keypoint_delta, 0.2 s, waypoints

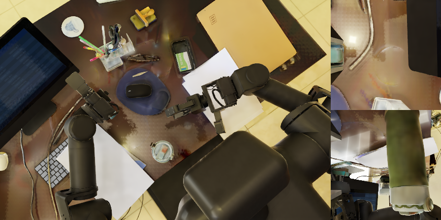R 20 909 146, -89 32 -32, -32 -95 -6, 73. L -267 986 220, -28 91 31, 71 -2 70, 33. Camera 1073, 0 98 18, 100 0 0

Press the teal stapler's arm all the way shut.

R466509526499489485507496487 L496499476473503470524502514
